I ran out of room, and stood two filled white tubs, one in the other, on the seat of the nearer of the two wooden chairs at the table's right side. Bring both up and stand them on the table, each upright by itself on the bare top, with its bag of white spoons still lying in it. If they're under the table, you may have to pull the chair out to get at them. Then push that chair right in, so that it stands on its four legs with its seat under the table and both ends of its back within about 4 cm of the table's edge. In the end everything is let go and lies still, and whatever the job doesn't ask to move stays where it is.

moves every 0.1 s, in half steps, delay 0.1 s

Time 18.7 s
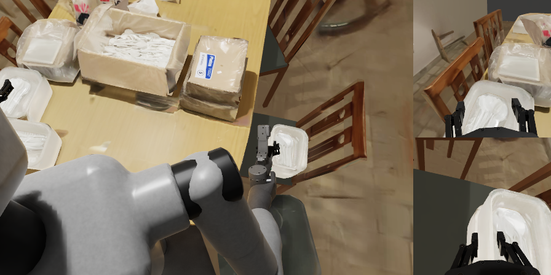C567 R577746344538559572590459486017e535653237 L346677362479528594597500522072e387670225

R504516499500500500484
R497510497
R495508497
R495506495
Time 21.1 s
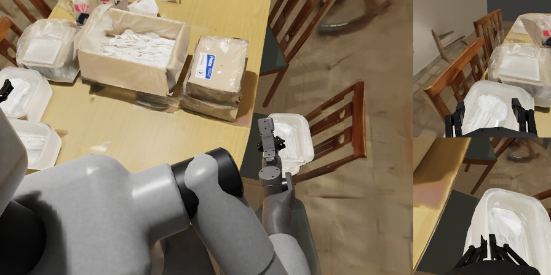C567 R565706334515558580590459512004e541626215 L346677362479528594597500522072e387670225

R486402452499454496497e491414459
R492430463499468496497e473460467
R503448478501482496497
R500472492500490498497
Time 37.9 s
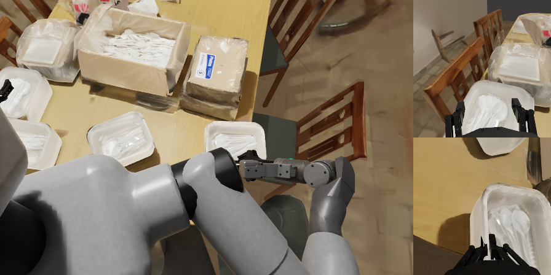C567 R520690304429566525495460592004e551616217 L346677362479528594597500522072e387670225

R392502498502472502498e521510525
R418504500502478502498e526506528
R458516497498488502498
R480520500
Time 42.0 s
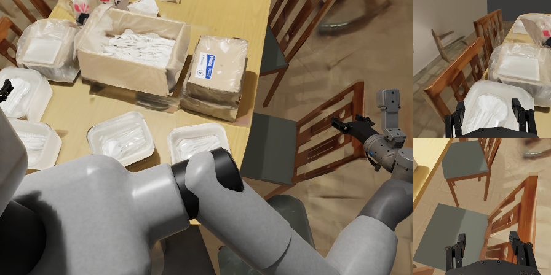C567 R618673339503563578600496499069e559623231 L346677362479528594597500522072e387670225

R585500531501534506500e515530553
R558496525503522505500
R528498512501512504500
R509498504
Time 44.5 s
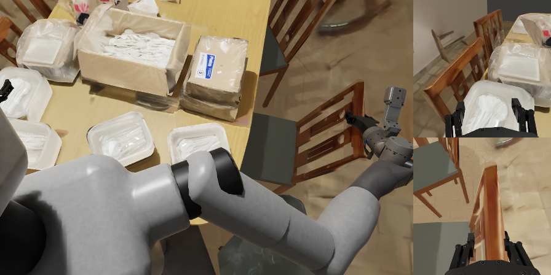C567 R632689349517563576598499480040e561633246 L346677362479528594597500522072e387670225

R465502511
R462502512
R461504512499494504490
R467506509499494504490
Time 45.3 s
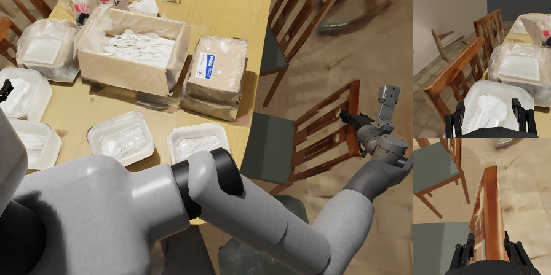C567 R628688350517562576598498479040e560634243 L346677362479528594597500522072e387670225

R480508506499494504490
R480508506499496504490
R480508506
R480508506
R480508506499494504490
R480508506499494504490
R480508506
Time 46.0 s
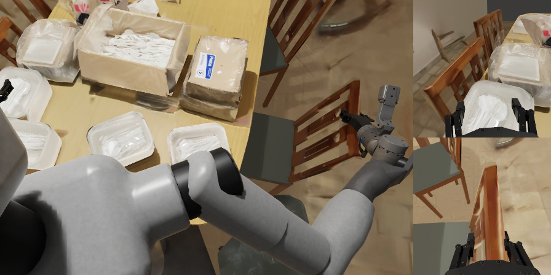C567 R628688350517563576598499480040e559634243 L346677362479528594597500522072e387670225

R478508505
R478508505
R476504497501508506490
R472500490502520511490
R462494485503516513490
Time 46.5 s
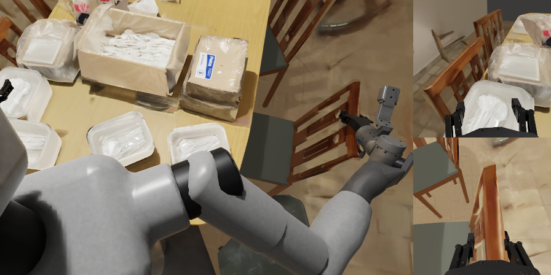C567 R627689347521564574596501471041e557635241 L346677362479528594597500522072e387670225

R458486488506508512490
R463486492506496508490
R466488496505488503490
R471488518504476501490
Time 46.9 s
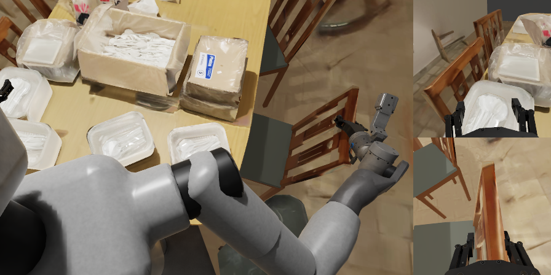C567 R622688343520564574595506469042e554637237 L346677362479528594597500522072e387670225

R475490537503468503490
R475492556503472503490
R478492563502478500460
R472492572502478500460
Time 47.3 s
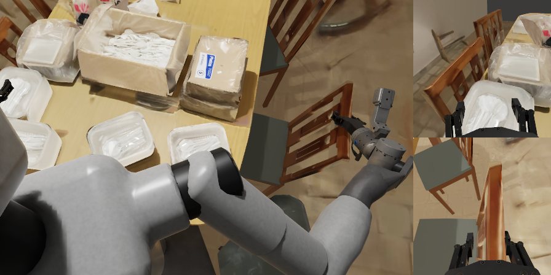C567 R620688349509564576599505484043e559633242 L346677362479528594597500522072e387670225

R464492578503476503460
R463492574503476503490
R467494566503480503490
R471494555502492502490
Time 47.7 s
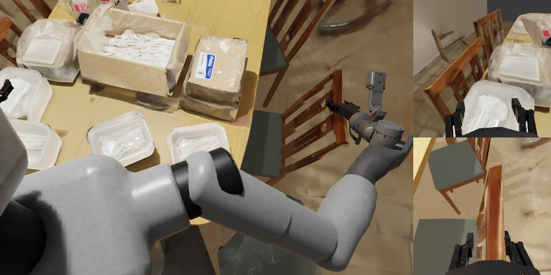C567 R616688362499564577600506497043e563632251 L346677362479528594597500522072e387670225

R469494546502500502490
R468494515503512503490
R465494492503520503490
R459496470503518505490
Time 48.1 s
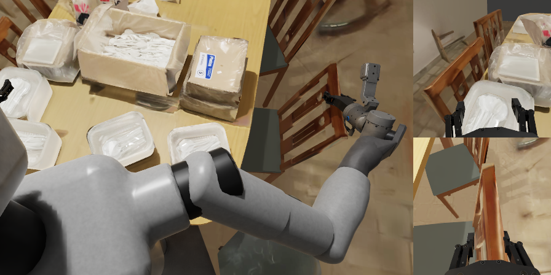C567 R614688365508564577599505486042e561635250 L346677362479528594597500522072e387670225

R455494463503512505490e452538448
R453494455503512503490e445538445
R451494452503514503490
R445494451503516503490
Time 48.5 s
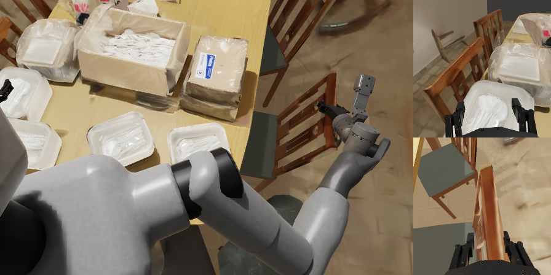C567 R608688354517564575596505474042e550642239 L346677362479528594597500522072e387670225

R443494450503516503490
R459496472503508503490
R458496476503508503490
R448494466502514502490
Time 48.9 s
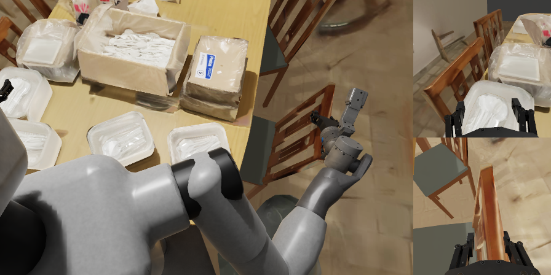C567 R602688345525563573593505463042e538647230 L346677362479528594597500522072e387670225

R443494463503514503490
R445496469503512503490
R451496481503502503490
R453494490503490503490
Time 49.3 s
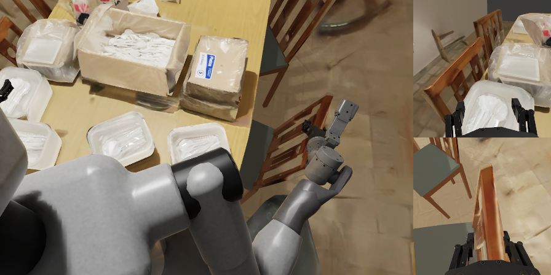C567 R595688335533563570588505454042e528648224 L346677362479528594597500522072e387670225

R464494514503476503490
R473496537503468503490
R477496558503472503490
R480498563502478502490e557488527
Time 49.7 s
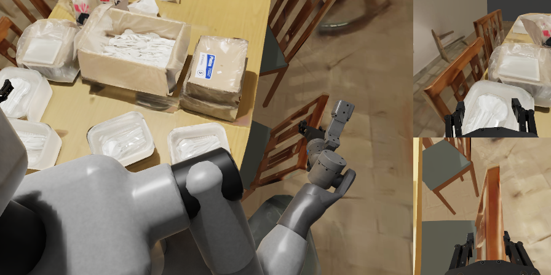C567 R592687339523563574594505467043e533645224 L346677362479528594597500522072e387670225

R476498572501476504490e559492538
R470498579501474504490
R465496584503474505490
R464498586503474505490
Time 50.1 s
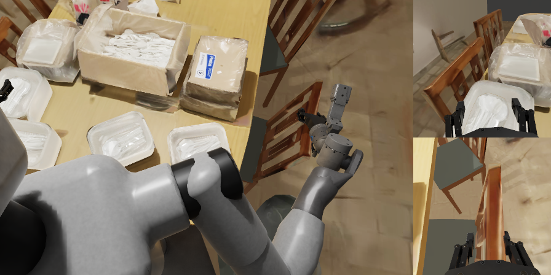C567 R592687352513564576598505480043e543644230 L346677362479528594597500522072e387670225

R467498556503482505490
R500500500500500500490
R500500500500500500490
R497500497
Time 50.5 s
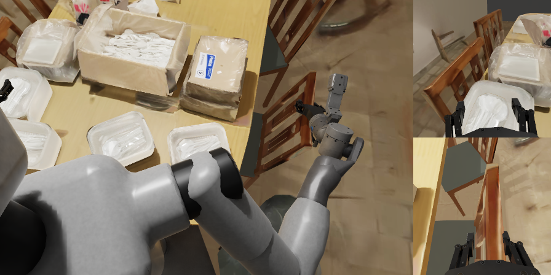C567 R591687356510563577598505483042e546644234 L346677362479528594597500522072e387670225

hold
hold
hold
R488500508501494504490
R478498518501488506490
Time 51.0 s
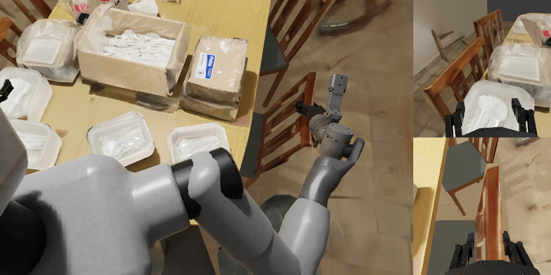C567 R591687357509563577599505484042e547643235 L346677362479528594597500522072e387670225

R468498526501486504490
R458498534502486502490
R450498540502486502490
R452500540501486504490
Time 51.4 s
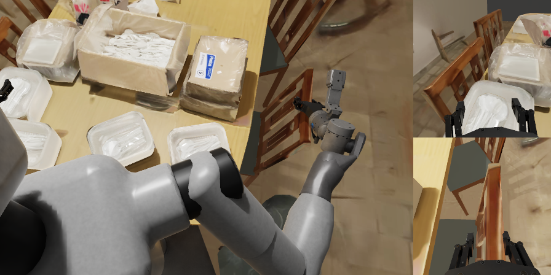C567 R588686361505563577599505490042e550642237 L346677362479528594597500522072e387670225

R459502536501488504490
R466500533501488504490
R469498530501494504490
R469498528501500504490
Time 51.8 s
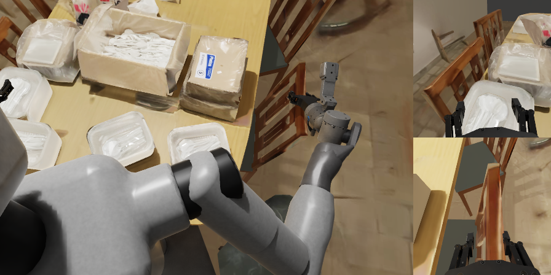C567 R585687366502564577600505493042e550644241 L346677362479528594597500522072e387670225

R466498513501508504490
R461498500503512505490
R458498488503508505490
R458498486503504505490
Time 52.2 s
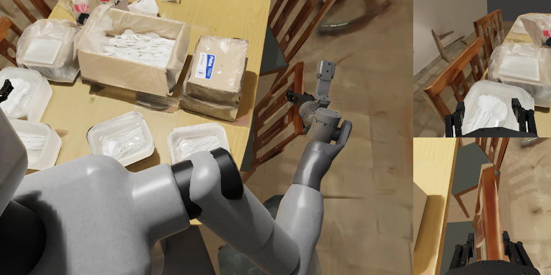C567 R583687365510563577599505484041e546647240 L346677362479528594597500522072e387670225

R460498485501504504490
R459498483501504504490
R459498481503504505490
R457498480503504505490
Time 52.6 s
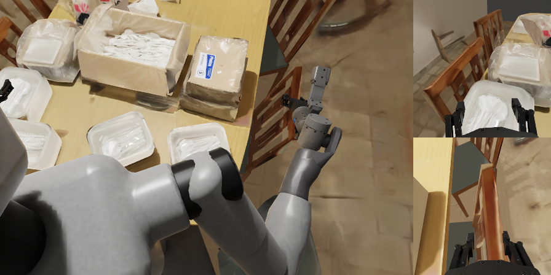C567 R579687360514563576597505478042e539650236 L346677362479528594597500522072e387670225

R455498480501506504490
R455498480501506504490
R455498482503504505490
R455498482503504505490
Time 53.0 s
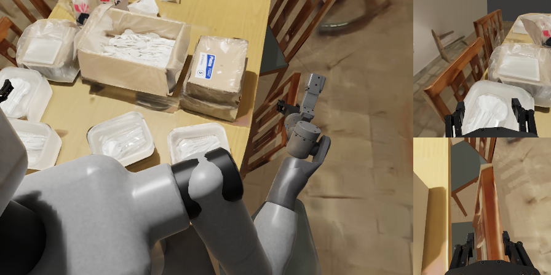C567 R575687354520563575595505471042e531652231 L346677362479528594597500522072e387670225

R453498483501504504490
R452498485501504504490
R455498490503502505490e481490475
R457498492503502505490e489486475
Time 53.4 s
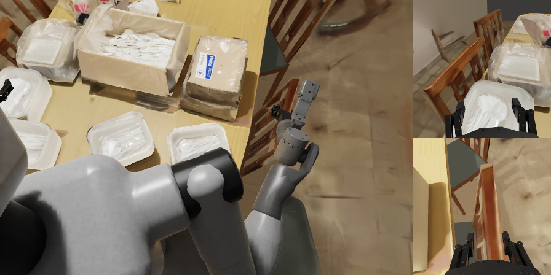C567 R571687349525563573593505464042e525652227 L346677362479528594597500522072e387670225

R457498492501494504490
R456498494501488504490
R463498508503482505490
R466498523503476505490e550470495
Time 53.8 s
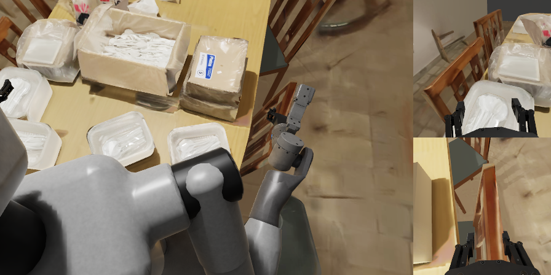C567 R568687347522563574594505468041e526648223 L346677362479528594597500522072e387670225

R470498532501480504490e554478506
R472498533500484502490
R474498535502486502490
R471498539503486505490
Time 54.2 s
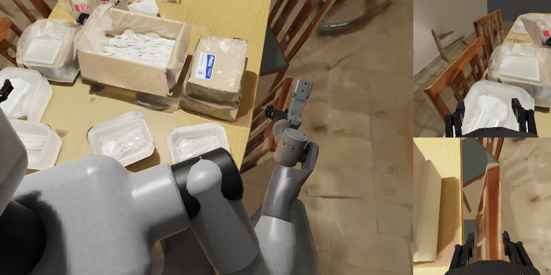C567 R567687352515564576597504477042e534645225 L346677362479528594597500522072e387670225

R468498542503486505490
R464498543503486505490
R464498543503486507490
R464498541501486506490
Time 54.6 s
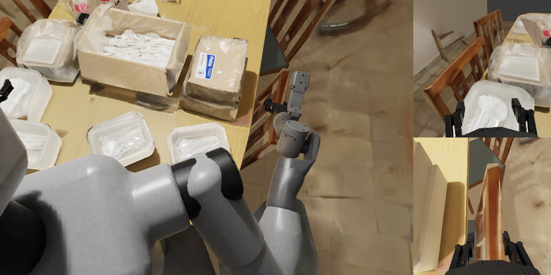C567 R565687359511563577598504482042e539646230 L346677362479528594597500522072e387670225

R467498538501486506490
R467498536503486505490
R469498530503494505490
R469500528501500504490
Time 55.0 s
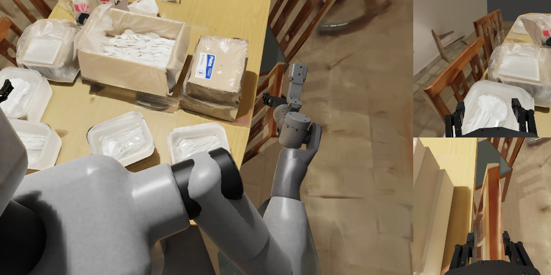C567 R564687364508563577599505486042e541647234 L346677362479528594597500522072e387670225

R467498511501508504490
R462498496503514507490
R459498489503506507490
R461500491503498505490
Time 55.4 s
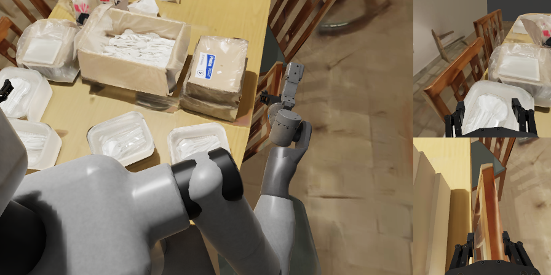C567 R562687363515563576597505477042e537651234 L346677362479528594597500522072e387670225

R465500492501496504490
R466500495501496504490
R468500495501496504490
R468500495501494504490
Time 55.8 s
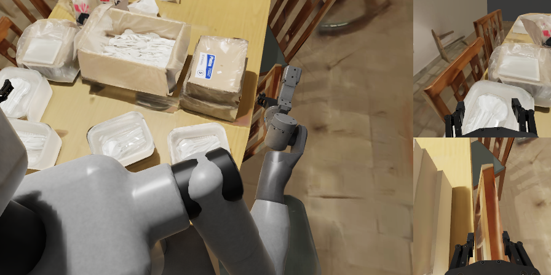C567 R561687361516563576597505476041e534651232 L346677362479528594597500522072e387670225

R466500495501494504490e505488487
R468500495501494506490
R469500499499494506490
R472500504501494504490
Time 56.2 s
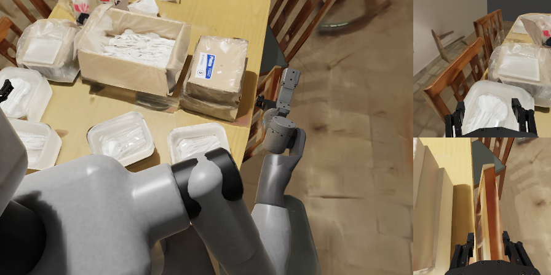C567 R560687360515563576597505477041e535649230 L346677362479528594597500522072e387670225

R474500505501494504490
R474500505501494504490
R474500505501494506490
R474500505501496506490
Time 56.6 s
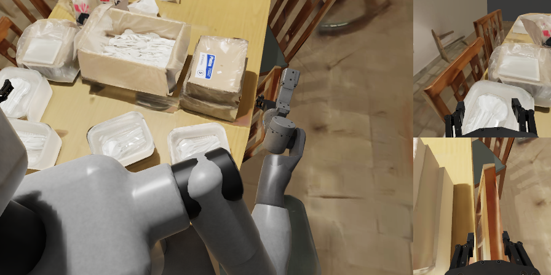C567 R560687359515563576597505477041e535649230 L346677362479528594597500522072e387670225

R474500505501496504490
R474500505501496504490
R474500506501494504490
R474500506501494504490
R474500506501494504490
R474500506501494506490
R474500506501494506490
R476500505501496504490
R476500505501496504490
R474500505501496504490
R489500502498496498524
R502502498498496489524
